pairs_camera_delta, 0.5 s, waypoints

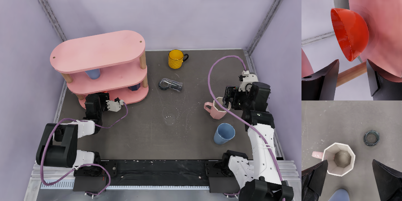R 377 -9 878, 2 -43 90, 100 0 -2, 81. L -289 -25 1024, -1 -55 83, 4 83 55, 48. Camera 960, -4 -49 -87

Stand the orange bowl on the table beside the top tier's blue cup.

R: position x=+0 y=-12 z=-15 rotation rx=+4.3 ry=-0.4 rz=-0.4 grip=+8 | L: position x=+1 y=-4 z=-3 rotation rx=+1.4 ry=+0.1 rz=+0.3 grip=-1
